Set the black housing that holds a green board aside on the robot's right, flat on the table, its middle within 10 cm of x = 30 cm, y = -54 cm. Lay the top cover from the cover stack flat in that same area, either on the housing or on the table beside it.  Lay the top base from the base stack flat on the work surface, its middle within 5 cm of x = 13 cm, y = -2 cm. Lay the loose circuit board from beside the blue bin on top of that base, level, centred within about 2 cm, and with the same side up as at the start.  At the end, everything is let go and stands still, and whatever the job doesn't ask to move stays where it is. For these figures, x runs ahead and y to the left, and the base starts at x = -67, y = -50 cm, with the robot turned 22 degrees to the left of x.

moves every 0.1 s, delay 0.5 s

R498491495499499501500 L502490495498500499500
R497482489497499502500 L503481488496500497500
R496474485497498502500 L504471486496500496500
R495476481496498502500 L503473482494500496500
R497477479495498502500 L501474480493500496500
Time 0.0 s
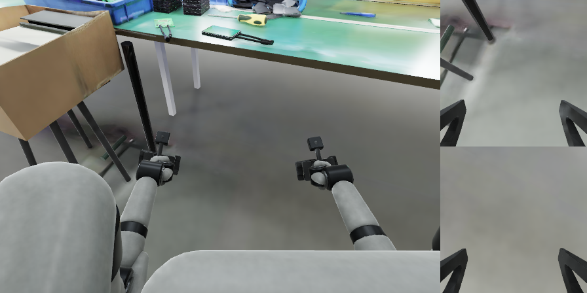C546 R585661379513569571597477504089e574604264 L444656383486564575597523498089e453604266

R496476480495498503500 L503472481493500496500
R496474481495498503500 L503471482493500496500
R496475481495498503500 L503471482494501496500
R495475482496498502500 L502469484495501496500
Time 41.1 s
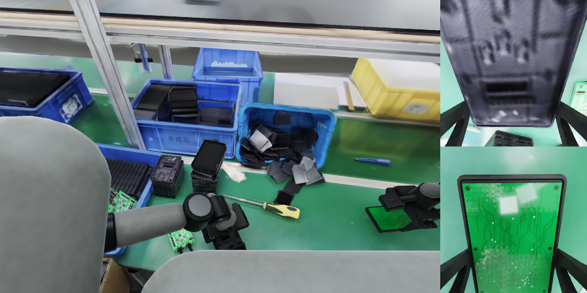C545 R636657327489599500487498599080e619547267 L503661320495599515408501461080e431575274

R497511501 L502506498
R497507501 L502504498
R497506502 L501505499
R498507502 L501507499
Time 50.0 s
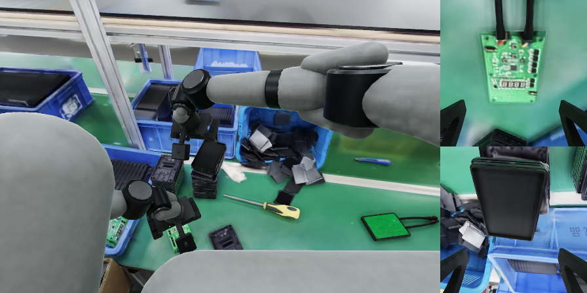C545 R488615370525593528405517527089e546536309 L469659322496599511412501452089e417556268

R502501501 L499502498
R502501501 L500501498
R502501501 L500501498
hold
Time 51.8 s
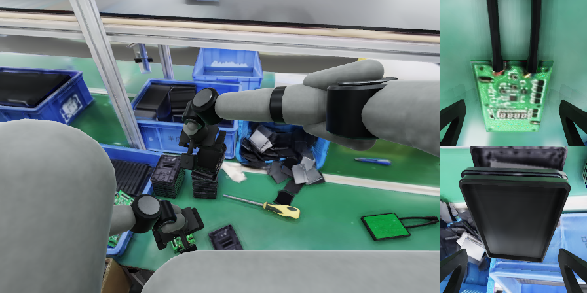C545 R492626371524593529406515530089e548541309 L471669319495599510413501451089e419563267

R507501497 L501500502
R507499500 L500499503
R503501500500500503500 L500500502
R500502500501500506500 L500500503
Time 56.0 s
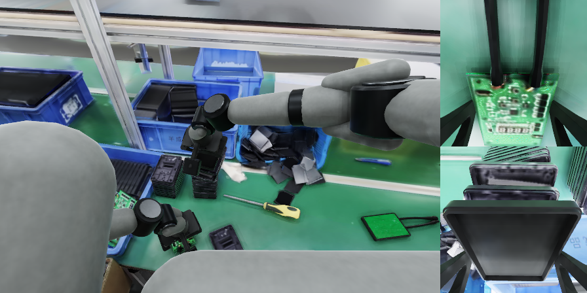C545 R493625367512594531404503528080e558540308 L472670318496599510413502451070e420564267

R539499493501510500490 L507487499
R539499492502510500490 L510490498
R538498492502510500490 L511493498500501500490
R538499492501510500490 L513495497
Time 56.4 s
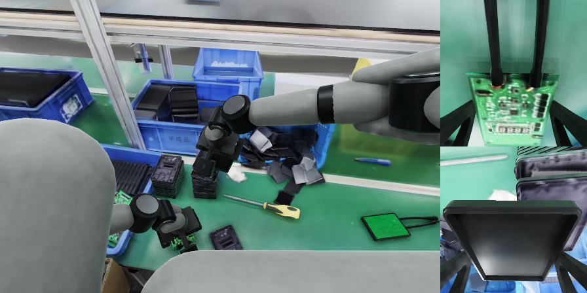C545 R506624363515594530408503539080e568536307 L472666318497599510412502452070e418561267

R538498493502510500490 L513495497
R538499492502510500490 L516495498501502500490
R537499492501509501490 L516496498
R537500492501509501490 L516496497
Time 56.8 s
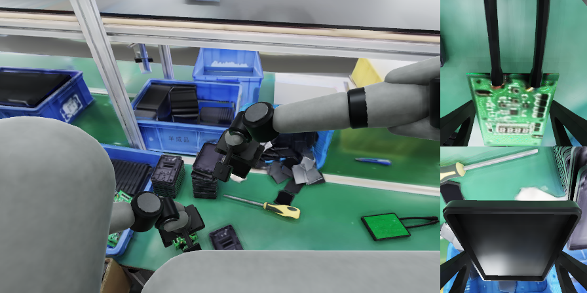C545 R520625358519594528413503550080e578534304 L474662317496599510413502452070e418560267

R539500492502510500490 L516496497
R538501492502510500490 L516496496500502500490
R537501492502510500490 L515496497
R537502493502509500490 L515496497
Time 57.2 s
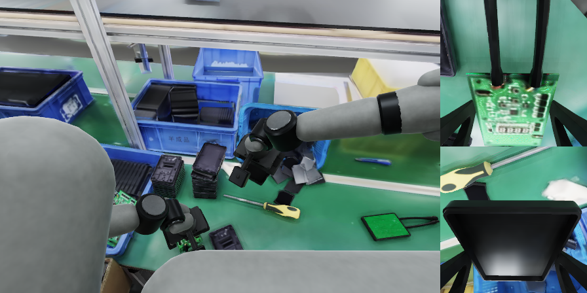C545 R533626353522594525420503559080e586531299 L478662316496599510412501453070e419561267

R538503492501509500490 L516496497
R538504491501509500490 L516497495500501499490
R537505491501509500490 L516497494
R537506490501509500490 L515497495500501500490
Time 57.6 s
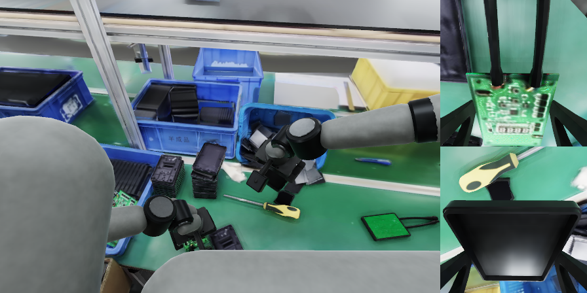C545 R547627349525594523427503568080e594529294 L483661315496599510411501454070e420562268

R537507490501510500490 L516497495
R537507490501509500490 L517496495500502499490
R537508491501509500490 L517496495
R538508491501509500490e514502484 L516497495
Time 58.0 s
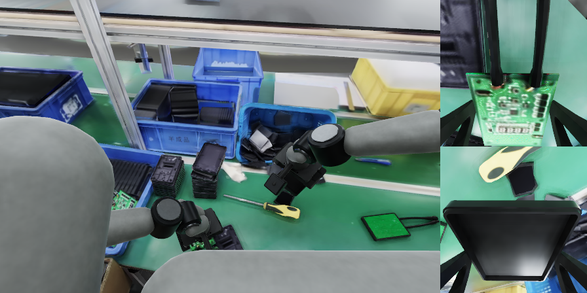C545 R560629346528594521435502576080e599527289 L487660314496599511411501455070e421564269

R538509491501509500490e514503484 L516497495
R538510491501508500490 L516497494500501500490
R536509493501508500490 L516496495
R537509493501508500490 L516496495
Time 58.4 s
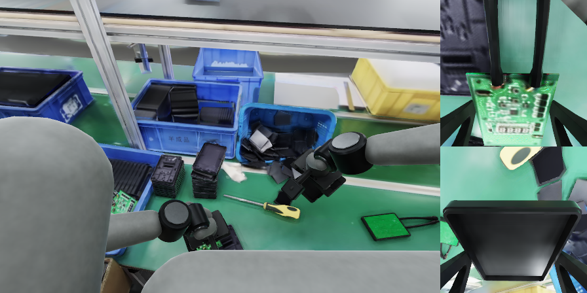C545 R575633342529594518444501583080e605527283 L493660312496599511410501457070e423567269

R536510492501508500490 L516496496499501499490
R536511492500507500490 L516497495
R536511492500507500490 L515498495500502500490
R536511492501508500490 L514500494
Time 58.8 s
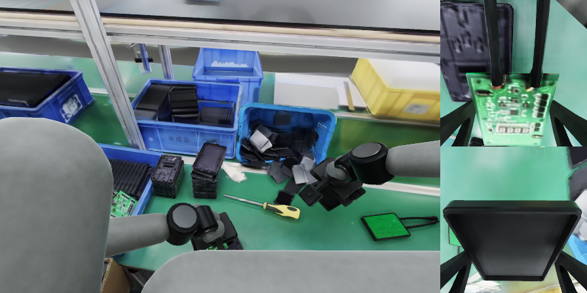C545 R587637338531594515452502588080e609528279 L497660311496599511410501457070e425569270

R536511491501508500490 L514501495
R536511491501507500490 L512504496
R536511492501507500490 L510506495
R536511492500507500490 L507509496
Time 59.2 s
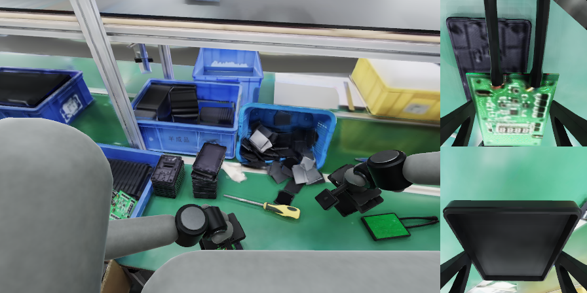C545 R602642335532594512461502592080e611530275 L503659310497599511409502459070e427572271

R535511492500507500490 L504511497
R535511491501508500490 L502511498
R535512491501508499490 L502509499
R531516491500506499490 L502506500
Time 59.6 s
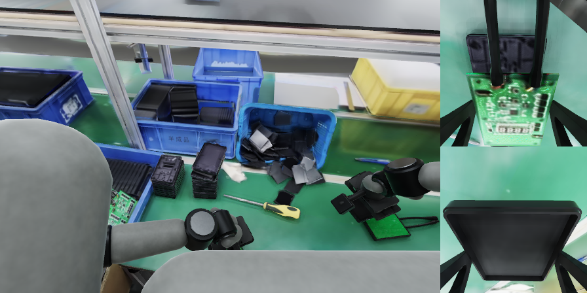C545 R615647332533594510470501596080e613532273 L507660308497599512409502459070e430575272

R525518493500505500490 L502504500
R515515495501503501490 L502503500
R503515499 L502502500
R499515502 L502502500
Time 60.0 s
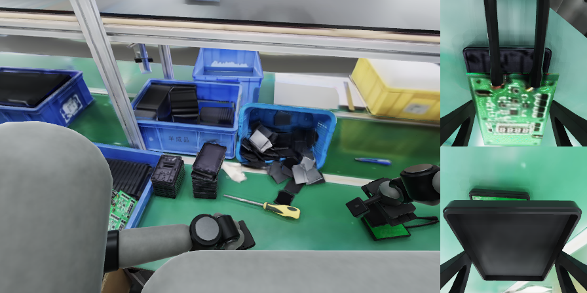C545 R628652329534594506480501598080e614535273 L508665307496599511409501459070e432578271

R498514502 L502501501
R498511501 L501501501
R499508502 L501501501
R500504503
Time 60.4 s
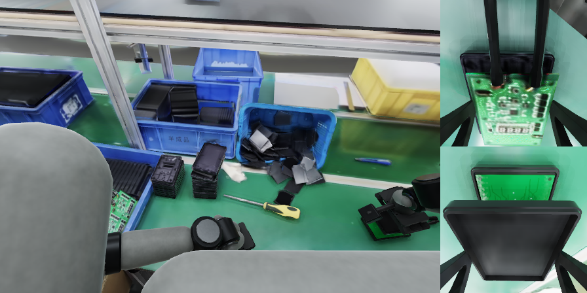C545 R636659326535594505485501599080e614540273 L508666307496599511409501459070e432578271

R500504503 L502500501
R500505503 L502501501
R500506502 L502502501
R499506502 L501502501
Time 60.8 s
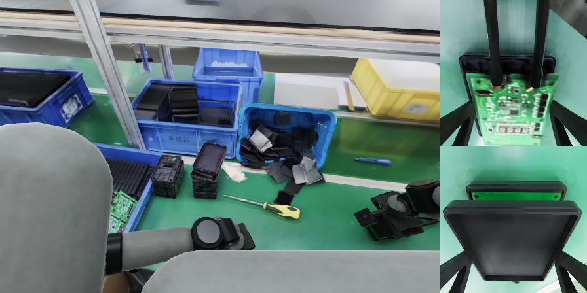C545 R635663326534594504485501599080e613544274 L508667307496599511409501459070e432579271

R500503502
R500500503
R501498503
R501498503
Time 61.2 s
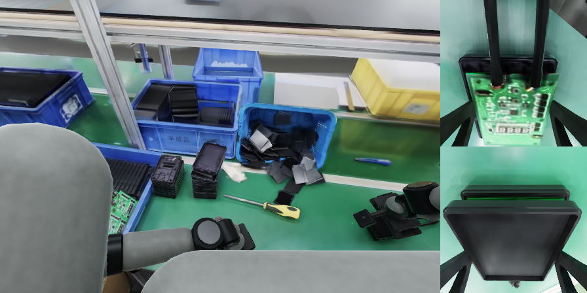C545 R635666326534594504485501599080e613546275 L508668307496599511409501459070e433579271

R501498503
R501498503
R501499502
hold
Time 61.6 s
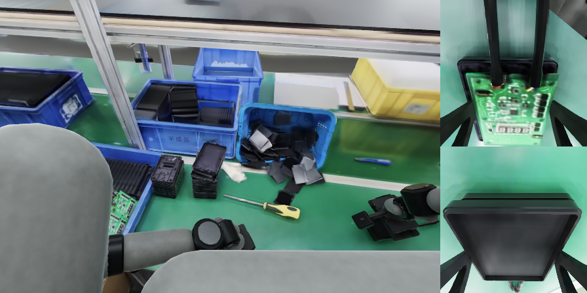C545 R635667326534594504485501599080e612547276 L508668307496599511409501459070e433579271

hold
hold
hold
R499499500500500500514 L499500500500501500521
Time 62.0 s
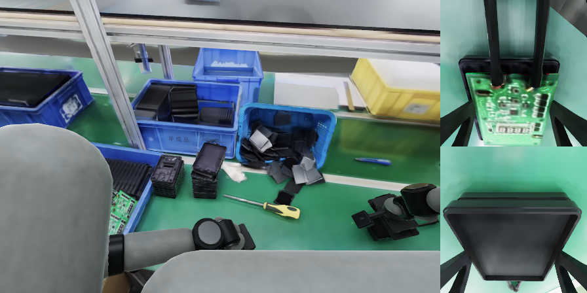C545 R635667327534594505485500599080e612547276 L508668307496599511409501459070e433580271

R499499500500500500511 L500499500500501500521
R500499500499500500510 L499499500500500500519
hold
hold
hold
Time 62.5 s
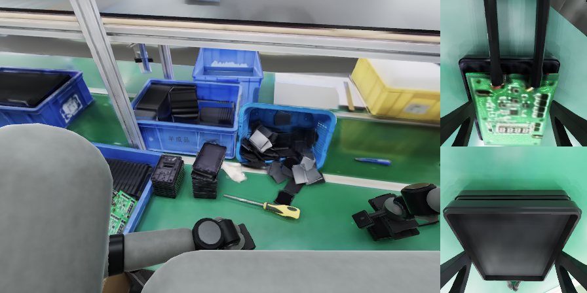C545 R635667327534594505485500599080e612547276 L508668307496599511409501459070e433580271

hold
R500491500 L501490500
R500482500 L501482500
R498471502 L501473499
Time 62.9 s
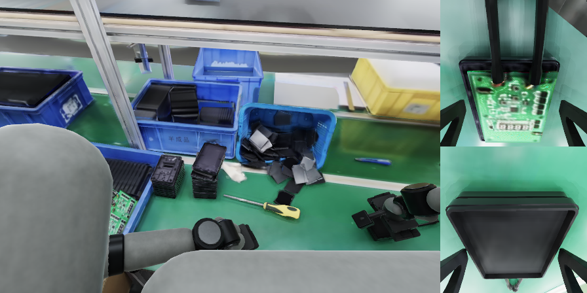C545 R635667327534594505485500599089e612547275 L509668307496599511408501460089e433579271

R501466498 L499471497
R499464497501502498500 L499468495
R496463498 L500466495
R496465499 L499468496
R498467499 L499471495
R502480498 L498484495
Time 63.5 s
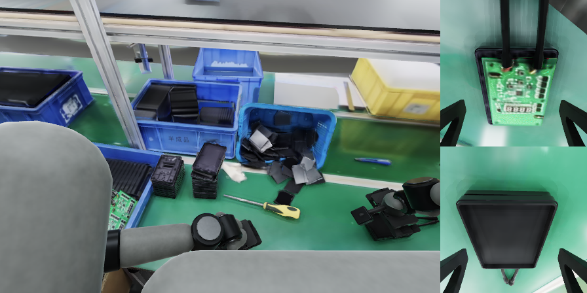C545 R632661328532594505483500598089e613542274 L510661307498599512408503460089e431577272

R504491498 L499494497e499492504
R505498497 L498500497e500495503
R505499496 L498501499
R504499496 L498501500
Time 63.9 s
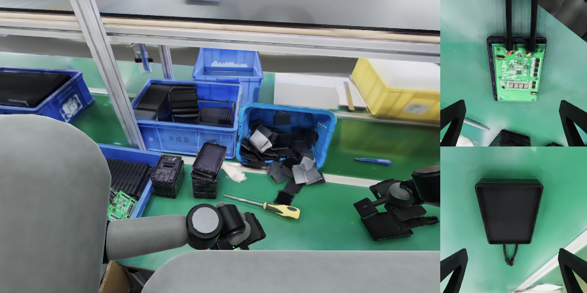C545 R628648327533594506483500598089e615532270 L510648306498599512408503460089e428572273

R504499496 L498501500
R504499497
R502499499
hold
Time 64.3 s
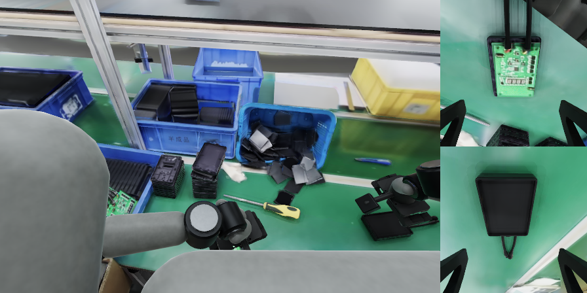C545 R628645328533594507483499599089e615529269 L510645305497599511408502460089e427569274

hold
hold
hold
hold
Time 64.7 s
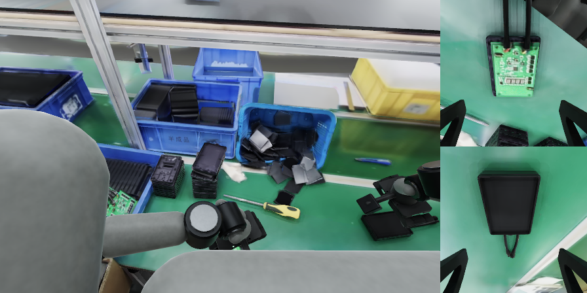C545 R629645327534594506484500599089e615529269 L510646305497599511408502460089e427569274

hold
hold
hold
hold
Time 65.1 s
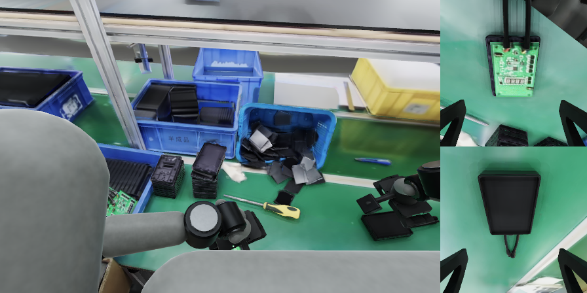C545 R629645327534594506484500599089e615529269 L510646305497599511408502460089e427569274

hold
hold
hold
hold
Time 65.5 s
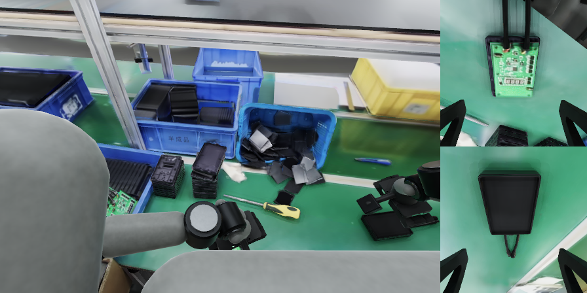C545 R629645327534594506484500599089e615529269 L510646305497599511408502460089e427569274

done
